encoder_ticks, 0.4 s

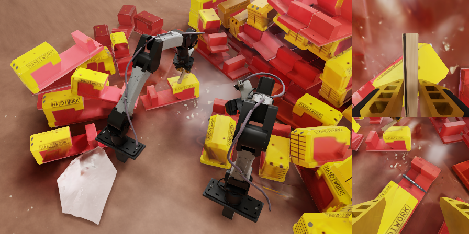R joints 8 82 49 -17 -31 -32, 343 -118 248, 46 60 -66, 79 -61 -1, 80. L joints -3 138 119 -55 -4 -15, 531 242 158, 27 6 -96, 22 -98 0, 18. Camera -548 -336 1110, 59 34 -73, 51 -86 0
2144,2985,2604,1852,1692,1685,80,2012,3623,3399,1420,2007,1874,18

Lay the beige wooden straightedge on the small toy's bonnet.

2144,2985,2604,1852,1692,1685,80,2015,3646,3346,1475,2007,1876,4
